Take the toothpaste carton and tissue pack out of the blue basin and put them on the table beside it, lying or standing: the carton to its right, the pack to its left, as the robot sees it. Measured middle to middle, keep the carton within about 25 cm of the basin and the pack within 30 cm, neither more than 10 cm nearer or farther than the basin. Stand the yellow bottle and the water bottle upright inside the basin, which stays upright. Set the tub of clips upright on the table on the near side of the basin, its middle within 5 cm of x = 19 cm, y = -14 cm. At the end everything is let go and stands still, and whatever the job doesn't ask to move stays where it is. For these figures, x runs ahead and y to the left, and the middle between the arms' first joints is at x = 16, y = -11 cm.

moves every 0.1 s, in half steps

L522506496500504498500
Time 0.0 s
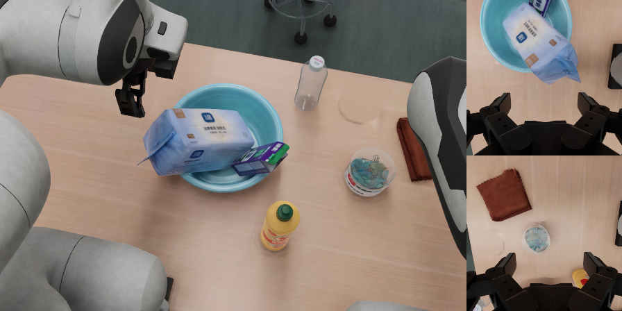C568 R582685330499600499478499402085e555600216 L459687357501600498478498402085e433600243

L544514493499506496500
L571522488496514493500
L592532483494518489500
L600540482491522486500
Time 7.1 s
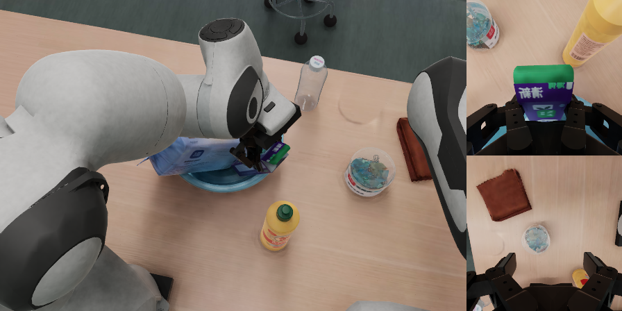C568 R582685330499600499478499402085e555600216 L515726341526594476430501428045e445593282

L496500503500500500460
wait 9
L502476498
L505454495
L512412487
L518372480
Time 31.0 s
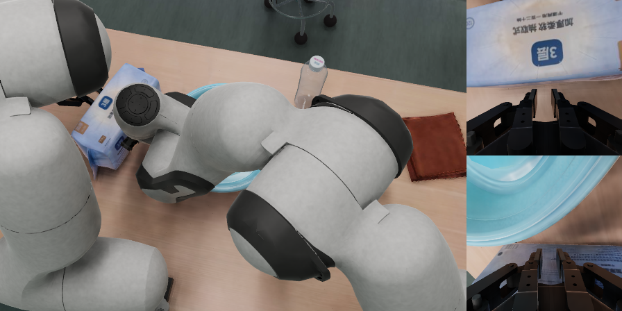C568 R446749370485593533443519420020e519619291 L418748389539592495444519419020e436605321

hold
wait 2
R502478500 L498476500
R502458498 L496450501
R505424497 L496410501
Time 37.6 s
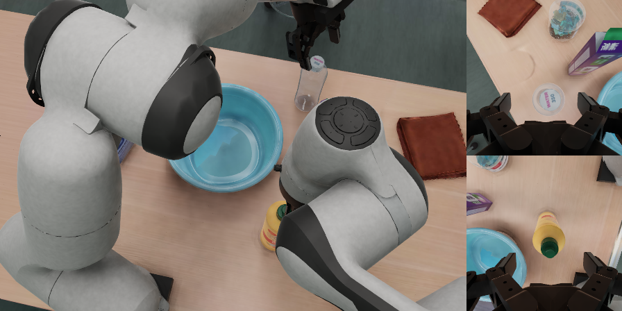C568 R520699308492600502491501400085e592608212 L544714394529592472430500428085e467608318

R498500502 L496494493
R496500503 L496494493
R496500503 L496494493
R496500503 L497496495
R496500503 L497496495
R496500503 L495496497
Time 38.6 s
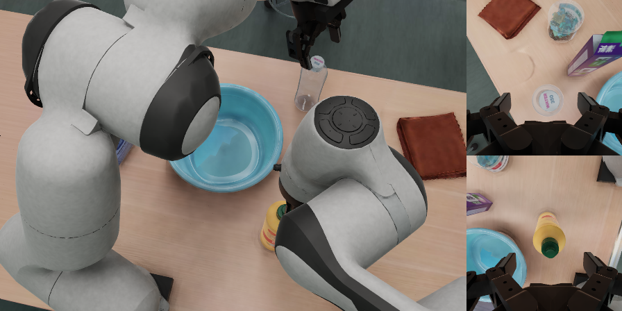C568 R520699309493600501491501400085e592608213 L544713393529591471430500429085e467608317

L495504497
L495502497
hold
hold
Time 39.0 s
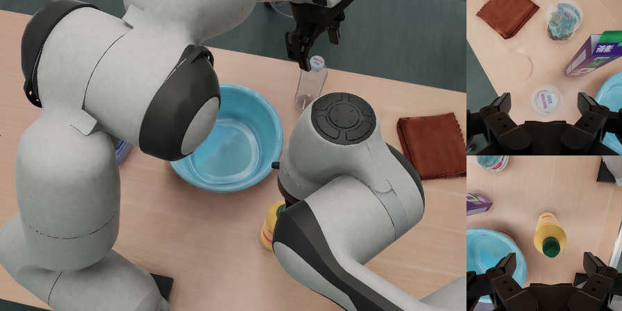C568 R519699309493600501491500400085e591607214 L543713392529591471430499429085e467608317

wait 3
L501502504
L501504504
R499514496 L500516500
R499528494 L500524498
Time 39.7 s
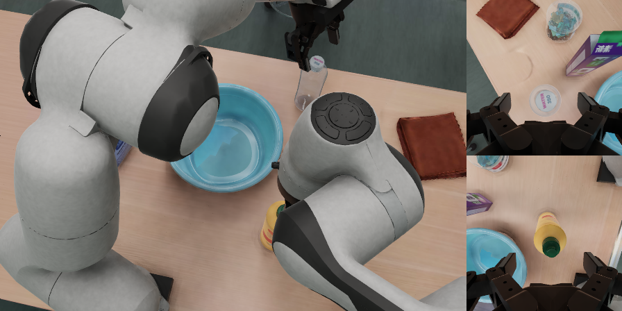C568 R519699309493600501491500400085e591607214 L543714392529591471430499428085e467608317

R499536494 L500528498
R501542494 L502530498
R501542494 L504528499
R501538494 L506526501
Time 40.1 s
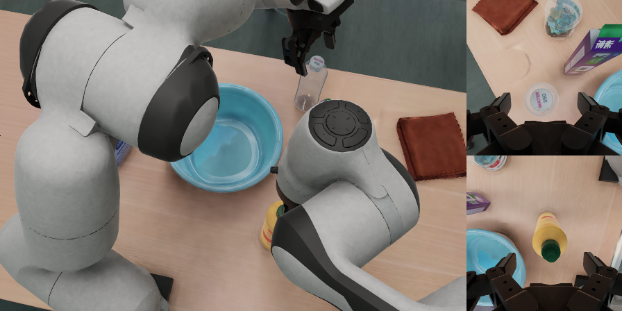C568 R519703309493600501491500400085e591606215 L541717391528592472431499428085e467608317

R501532494 L509522502
R499530496 L511522504
R499530496 L513524505
R501526496 L513522505
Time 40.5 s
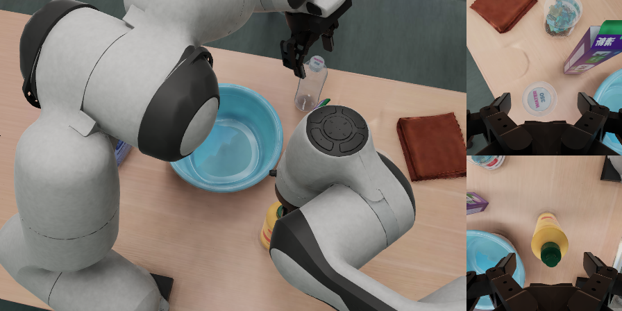C568 R519706309493600501491500400085e590605216 L541718391528592472431499428085e467608317

R501524496 L513522505
R501520496 L516522507
R501518496 L516520507
R501516496 L516518507
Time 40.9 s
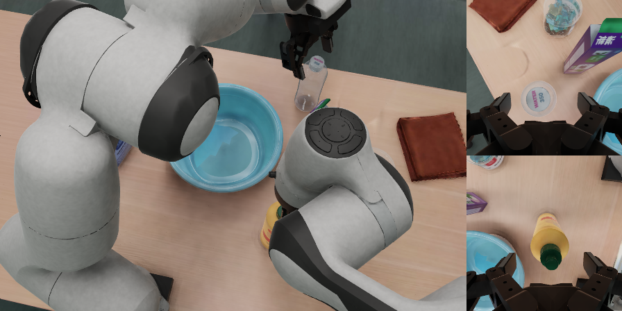C568 R519707309493600501491500400085e589605217 L541719391528592472431499428085e467608317

R501514496500502500460 L516518507499504496460
R501514496500502500460 L516516507499502496460
R501514496500500500460 L516516507499502496460
R501512496500500500460 L514516507499502496460
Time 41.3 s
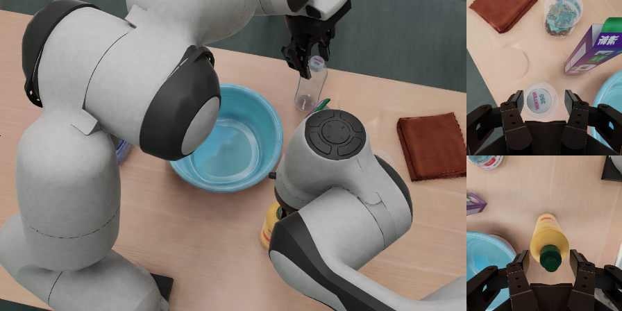C568 R519708309493600501491500400052e589604217 L541719391528592472431499428054e467608317

R501508496500500500460 L512510508500502498460
R500504498500500500460 L507506507500502500461
R500500500500500500468 L503508504498502500471
R500500500500500500473 L502508502498502500471
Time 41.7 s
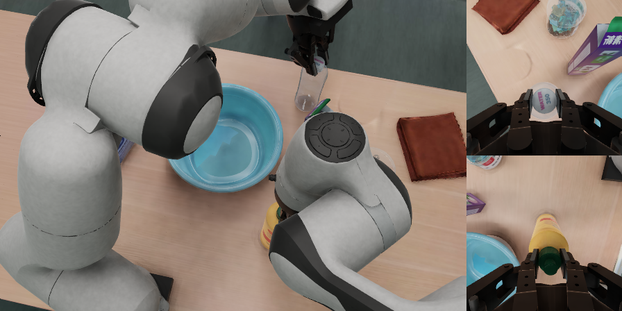C568 R519709308493600501491500400027e589604217 L542720392530591472431500428029e468609318

R500500500500500500473 L502508502498502500471
R500500500500500500473 L502506502
L502506500
L502506500
L502506500
L502506500
L502506500
L502506500
L500506500
L500506500
L500506500
L502506500
L502506500
L500506500
L500506500
L500506500
L500506500
L500506500
L500506500
R500476500 L500482500
R500454500 L500458498
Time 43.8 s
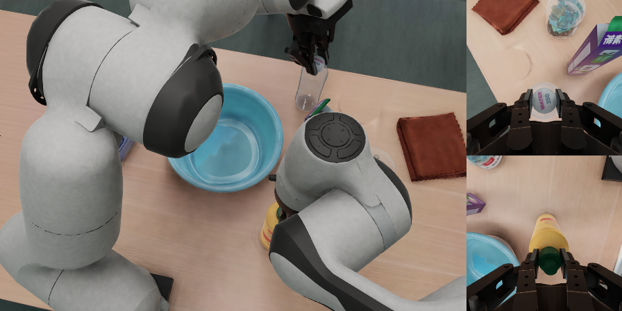C568 R519709308493600501491500400027e589604217 L543720392530591471430500428029e467609318

R493416514500506500490 L484418493
R483378528500512500490 L467380486500504502490
R472348551502520502490 L438348478502506502490
R475368546502516502490 L438364478
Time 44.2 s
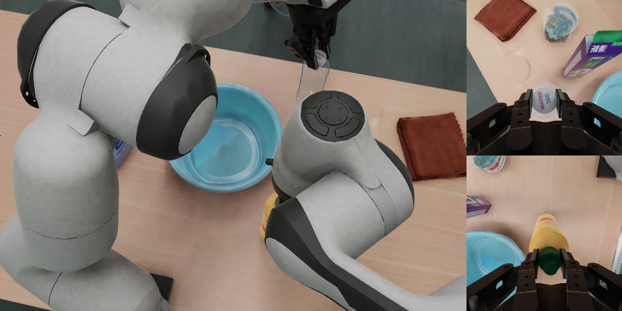C568 R517698311494600501485500401027e589604217 L541711391530590469429499430029e465607316

R470368555502520502490 L416358470505504503490
R467380566500524500490 L397368458505506505490
R474408554498520498490 L410400459505506505490
R467404566496522499490 L398400451505506505490
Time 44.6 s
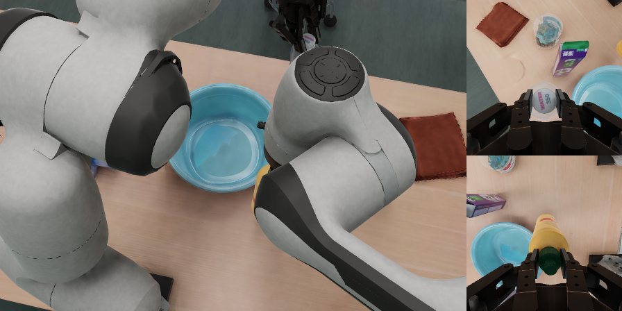C568 R514686318493600504476502403027e587603219 L534697390530590468427500432029e460602310

R463416571494524499490 L393416448505506505490
R458420576494526499490 L386424444505506505490
R452430583496526501490 L380440443505506505490
R450442586496526501490 L377452439505506505490
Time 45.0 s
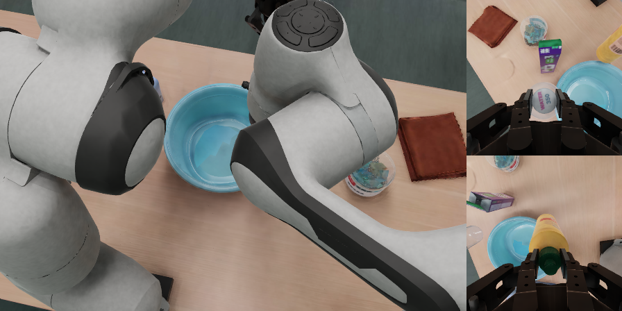C568 R508678329495600504463502407027e579597228 L521690386529590467425500434029e453598303

R450460584496524501490 L377472439505506505490
R450472584496524503490 L379488439505506505490
R451492579497522505490 L384504440505506505490
R454506577499522504490 L388514441505506505490
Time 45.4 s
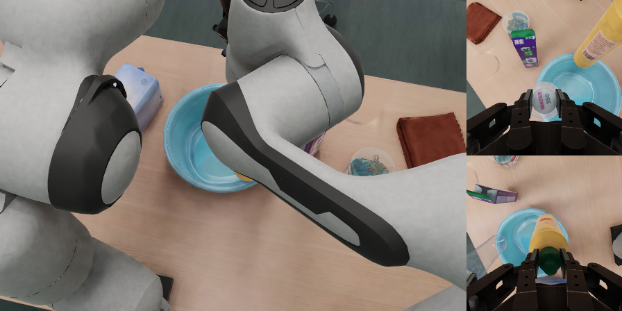C568 R502680339496600503453501412027e570594239 L507692381527590466422500437029e448595297

R461522567499520504490 L395522444505504505490
R465534560499520504490 L400528449507504505490
R473540548501518506490 L406534452509502504490
R478542541501516506490 L413540452509502504490
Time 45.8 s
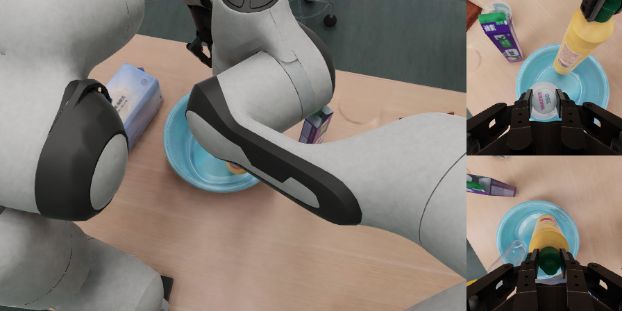C568 R498691346497600503445501416027e563592248 L495700376526590464421499439029e446594294

R482538532501514506490 L425542454509502504490
R487534525501510506490 L438542457507502503490
R491526518501508506490 L456534464507502503490
R495518513503506505490 L469528470507502503490
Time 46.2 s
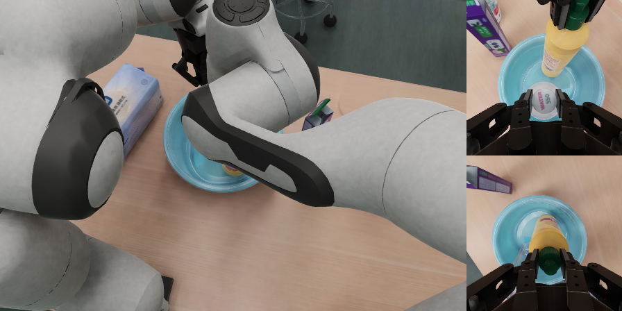C568 R496701349497600502442500419027e559593255 L489710373526590464420499440029e445594294

R497508513503504505490 L479522478507500503490
R496500511504504507490 L484518483507500503490
R498494511504502507490 L489514486507500503490
R498490513504502507490 L491512487
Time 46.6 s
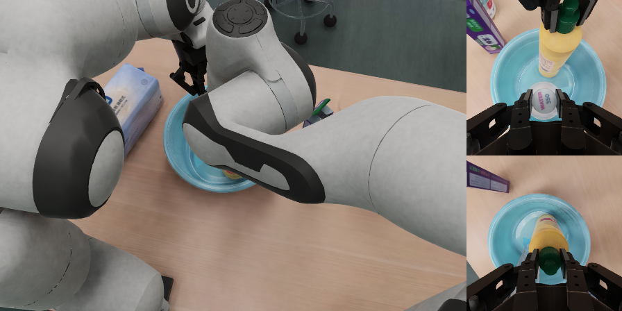C568 R496706349497600503441500419027e557593258 L487715371525591466420499440029e445594294

R498486511503502505490 L493508487
R496484511503502505490 L496506489
R497484513503502505490 L496504489
R497486513503502505490 L498504488
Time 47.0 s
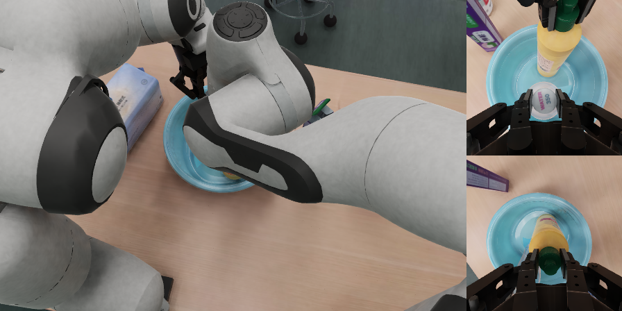C568 R496708350497600503441501419027e556593258 L487718371524591466420499440029e446595295

R498490511503502505490 L498502488
R498494511501502506490 L500502488
R498494511 L500498490
R500494510 L500494490
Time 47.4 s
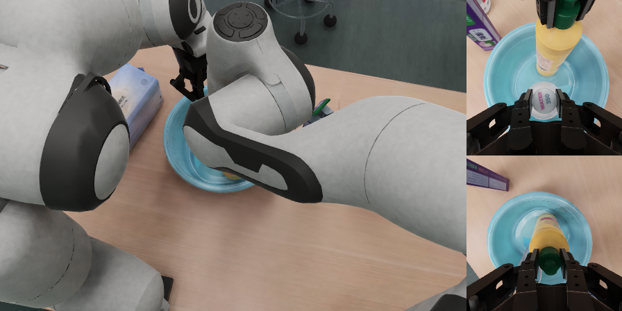C568 R496708350497600503441501419027e556593258 L487719371524591466420499440029e446595296

R500494510 L500494490
R500494508 L500494490
R498494509 L500494490
R498494509 L500494490
R500494508 L500494490
R499494506 L500494490
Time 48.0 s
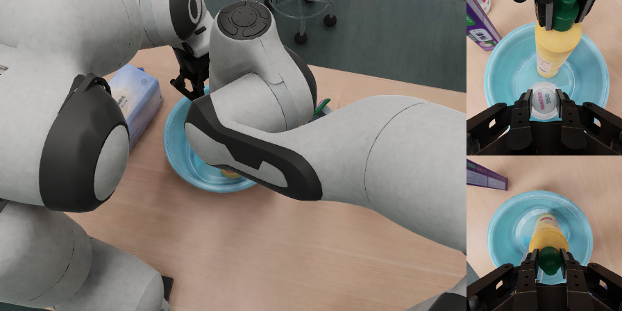C568 R496708351495600503440500420027e556593259 L487719371524591466420499441029e446595295

R499494504 L500494490
R498494502 L498494492
R498494500 L499494494
R498494500 L499494496
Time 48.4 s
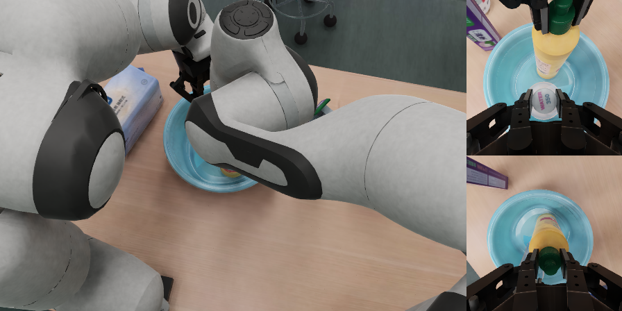C568 R496708351495600503440499420027e556593259 L487719370524592468420500440029e445594294

R498494500 L500494498
R500494502 L502494500
R500494502 L502494500
R500492502 L502494500
R500492502 L500494500
R500492502 L500494500
R500492502 L500494500
R500492502 L500494500
R500494500 L500494500
R500494500 L500496500
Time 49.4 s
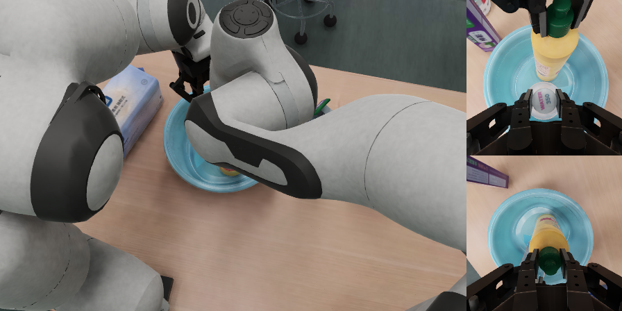C568 R495708351494600504440500420027e556593259 L487719369524591468420500440029e445594293

R502496498
R502498498
R501498496
R501498496
R501498496
R501498496
R501498496
R501498496
R501498496
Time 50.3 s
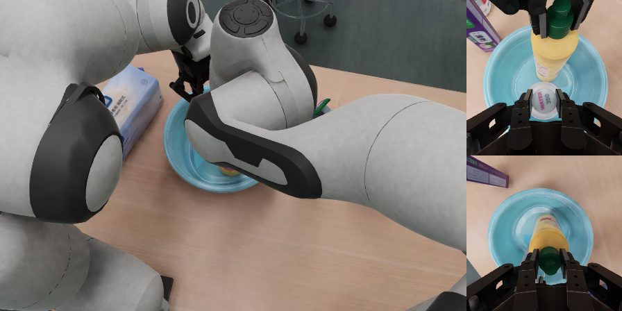C568 R495707351494600504440500420027e556593259 L487718369524591468420500440029e445594293

hold
hold
hold
hold
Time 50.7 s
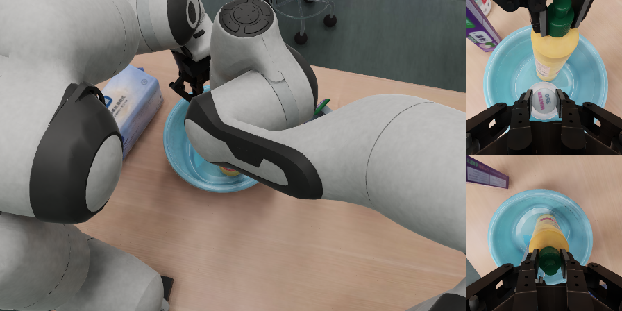C568 R495707351494600504440500420027e556593258 L487718369524591468420500440029e445594293

hold
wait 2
R500502500500500500528 L500502502500500500526
R500502500500500500528 L500502502500500500526
R500502500500500500528 L500502502500500500526
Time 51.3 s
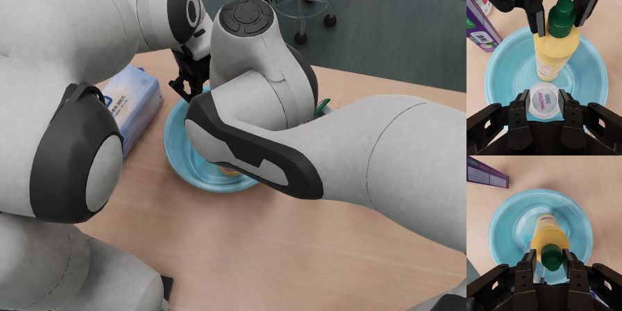C568 R495707351494600504440500420034e557593258 L487718369524591468420500440038e445594293

R500502498500500500521 L500502500498500500518
R502510498500500498508 L498506498498500500506
R503514495 L497508496
R503516495 L498508498
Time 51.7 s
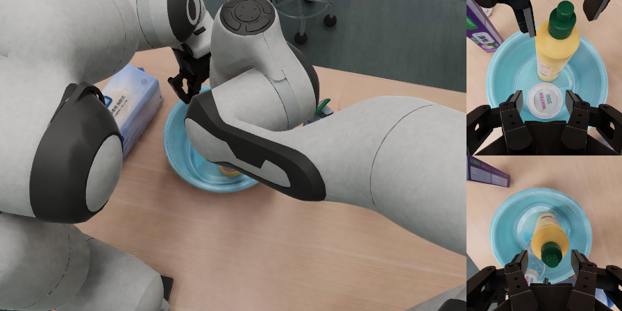C568 R495705351494600504441500420055e557593257 L487717370525591467420500440055e445594293

R502516498 L498508498
R502514498 L498508498
R500512500 L498508498
R499510504 L498508498
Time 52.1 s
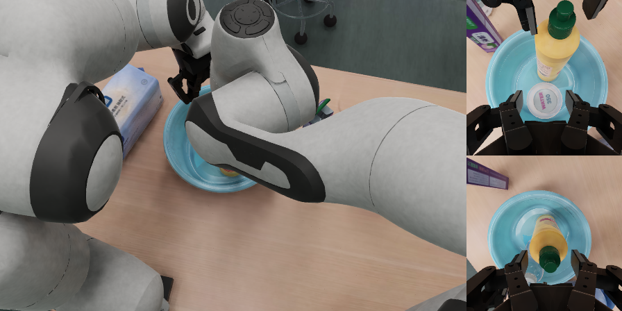C568 R496706350494600503441500419055e557593257 L487717370525591467420500440055e445594293

R499506506 L498508498
R497478507 L498500498
R497450507 L500492500
R504420509502498502500 L500482500
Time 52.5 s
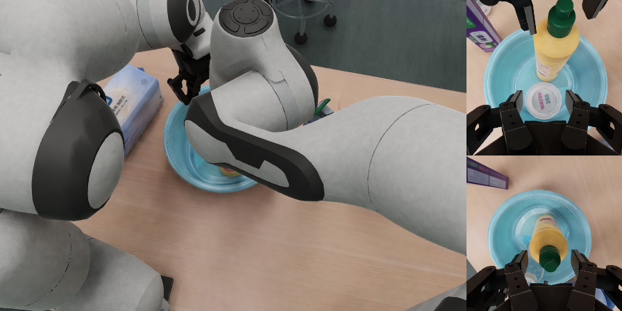C568 R495706351495600503441499419055e557593257 L487718369524591467420499440055e445594294

R513396505500496502500 L500474500
R519402502 L500472500
R545412501500490502500 L500466502
R568426502499486504500 L500460502
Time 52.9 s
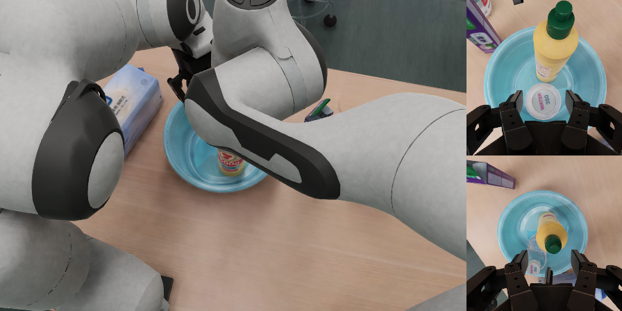C568 R497694352494600503442499418055e560593254 L487717369524591466420499440055e445594294

R562448502498488502500 L500462502
R572458504497486505500 L498460500
R576466503497482505500 L498458500
R588470500495478507515 L496454499
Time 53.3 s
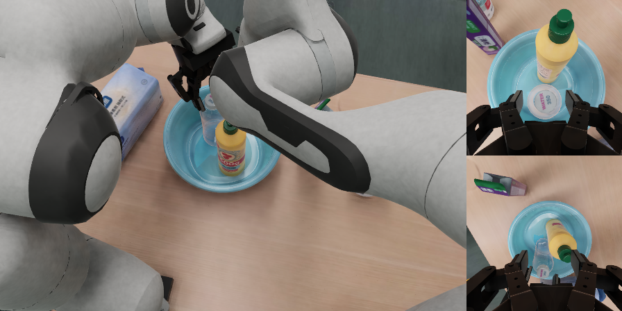C568 R507690354493600502448498414056e564592251 L488715369525591466420499440055e444594293

R596472501496476509515 L496450499
R600478498496474511514 L494448499
R599482494497472513500 L494448499
R596494489497470513500 L492448500
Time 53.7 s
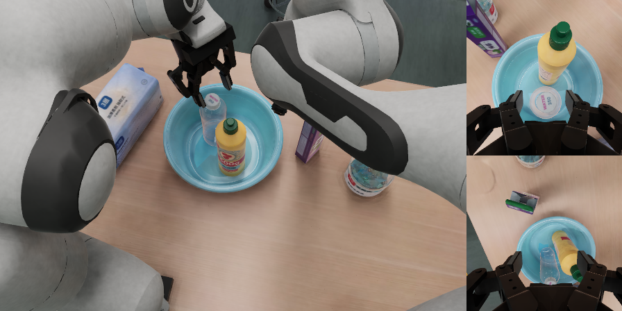C568 R522689357490600499460495408070e567593250 L488710369526590466421500439055e443594291

R591500486495468513500 L492448500
R588510482495468513500 L489448498505502503530
R586514482495466515500 L487448498505502505530
R582520483495466515500 L485450495505502505528
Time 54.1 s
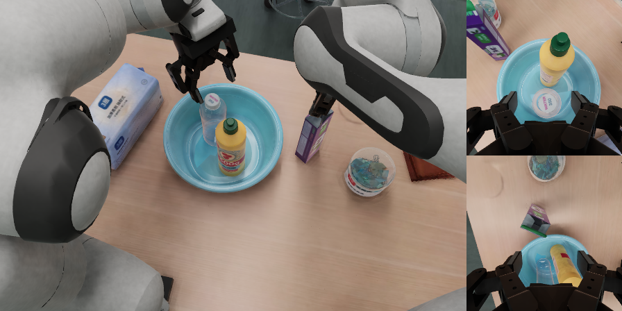C568 R535691358487599495474491404070e569593249 L489706369527590466421501439069e443593289

R580526484495466515500 L482450493505502505516
R579532486495466515500 L480456492506502507500
R577538488495466513500 L478460490504502507500
R576544491493466514500 L475468489504502507500
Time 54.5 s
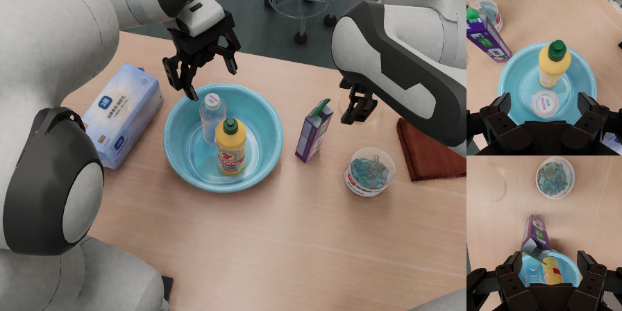C568 R549697356483598490494488401070e571593251 L488702369528590466421501439085e441593286

R574548493493466514500 L475476489504504507500
R571552496493466514500 L475482487506504507500
R571554498492466512500 L472488485506504507500
R569556498492466512500 L474494485505502505500
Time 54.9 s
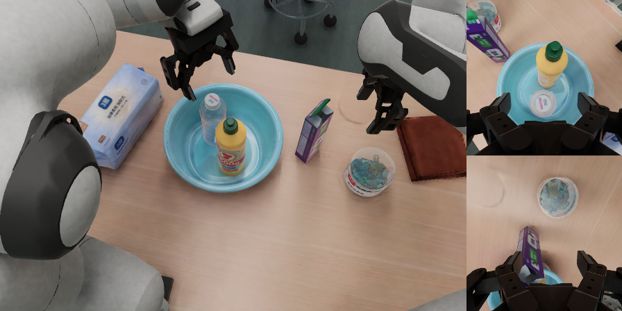C568 R560706354481597484512486402070e571593256 L487701368527590466421500439085e441593285

R569554500492468512500 L476498484505502505500
R570554504494468511500 L479502488505502505500
R571554508494470511500 L484504493507504505500
R571556510494470511500 L487506498507504505500
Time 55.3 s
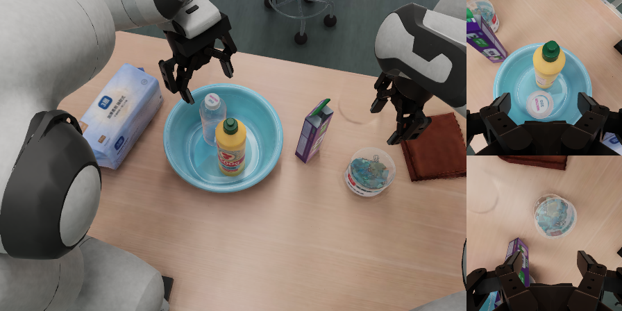C568 R571715353479595478528484405070e569594264 L486702367527590465421499438085e441593285

R570558512494472511500 L490510502507504505500
R568562513494474509500 L491512506507504505500
R568566513496476509500 L494516509507504505500
R560564512495478507500 L496516511507504505500
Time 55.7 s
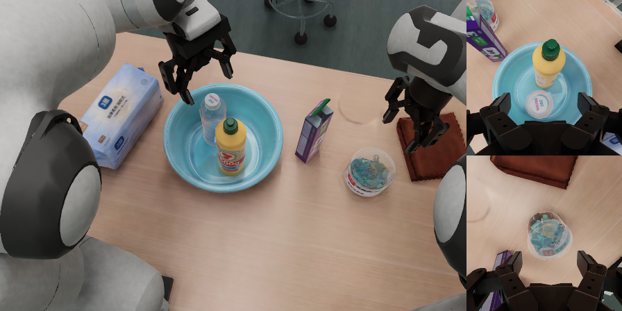C568 R579723352479594473540483410070e566596273 L486703367527590465421499438085e441593285

R554560514497482507500 L498518511507504505500
R544552517499486506500 L498518511507504505500
R537546519501488506500 L500516510507506503500
R528538519501490506500 L500514510507506503500
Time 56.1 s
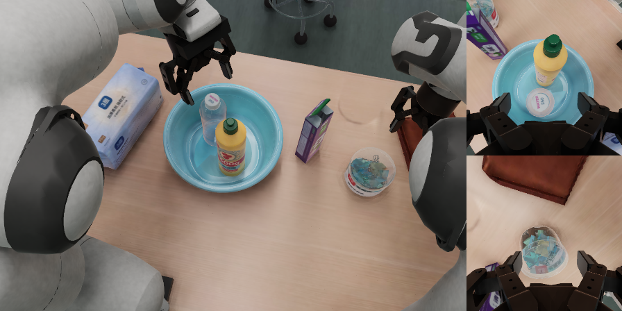C568 R587732351480593468548481414070e563600284 L486705368527590466422499438085e441593286

R522534518503492505500e504520540 L502514510507506503500
R516528517503494504500e507516533 L502512508507506503500
R512524518503496505500 L504510507507506503500
R509520516503496505500 L504510507507506503500
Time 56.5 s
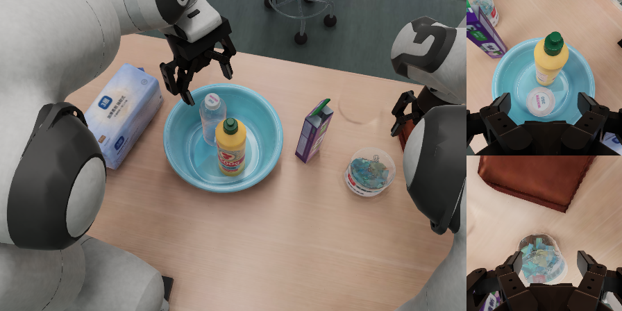C568 R589737351480592467550481416070e563602288 L486706368526590466422499438085e442593287

R508518519503496505500 L504510507507506503500
R506518519503496505500 L502510508505506503500
R506518519503498504500 L502510508504506501500
R506518517 L502508508504506501500
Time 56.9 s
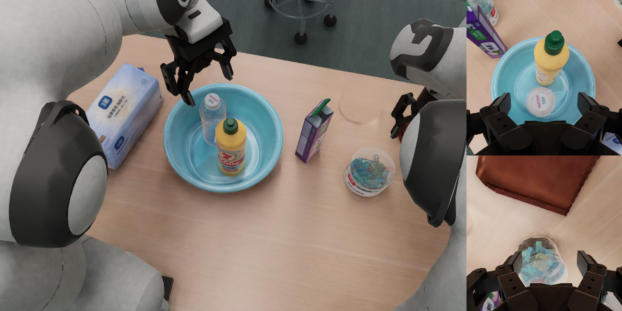C568 R589739351480592466551480416070e563603290 L486707368526590466422499438085e442593288

R504518518 L504508509506506501500
R504514518505498505500 L504506509506506501500
R504508518505498505500 L504504509506506501500
R504504518505500505500 L504504509506506501500
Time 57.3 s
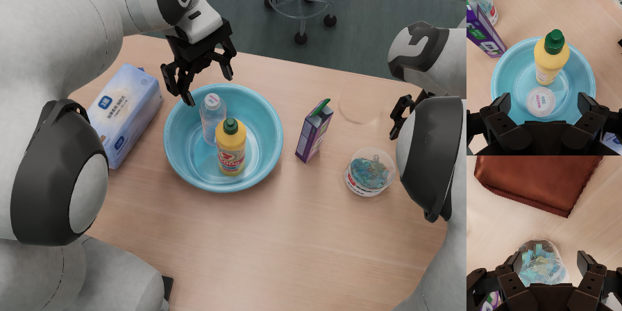C568 R589741351481592466552480417070e563604291 L486707369526590466422499438085e442593288

R504502518505500505500 L504504509506506501500
R504502518505500505500 L504504507504506501500
R504502518505500505500 L501504504504506501500
R503502514 L496502503
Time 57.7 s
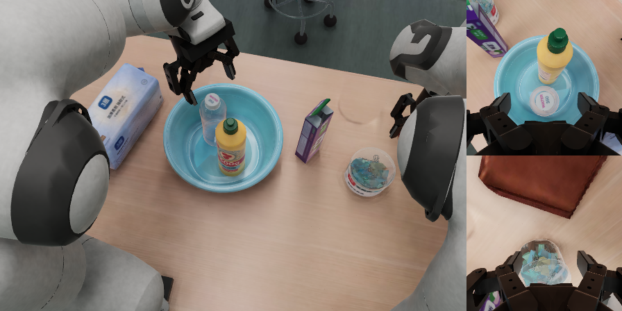C568 R589741352479592468552482416070e563604291 L487707369526591467421500439085e442593288

R502502510 L495500503
R501502504 L492500502
L494500499
L496500501
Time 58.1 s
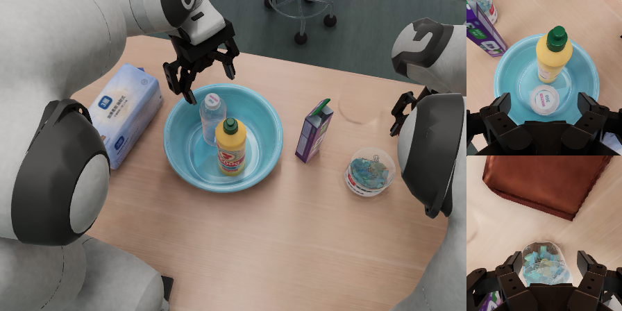C568 R590741354478592468552483416070e563604292 L487708370525591467420500440085e442593288

hold
hold
hold
R498522500
R498546498
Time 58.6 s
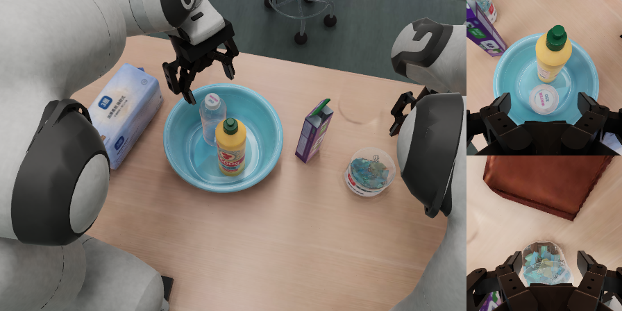C568 R589742354478592469552484416070e563605293 L487708370524591468420500440085e442593288

R488568490
R478582482
R465568470
R455546460
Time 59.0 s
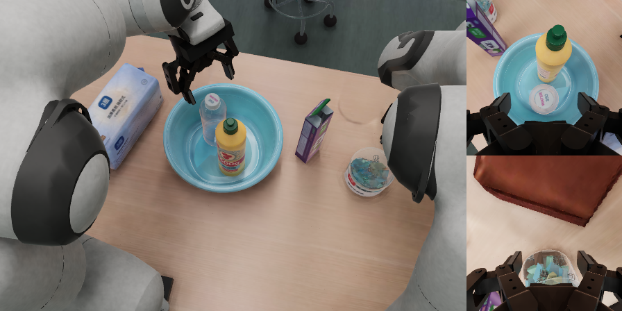C568 R586752353478592468552483416070e561608298 L487708370524591468420500440085e442593288

R448522457502496500500
R444506456507494503500
R433498450511490504500
R423492442514486507500
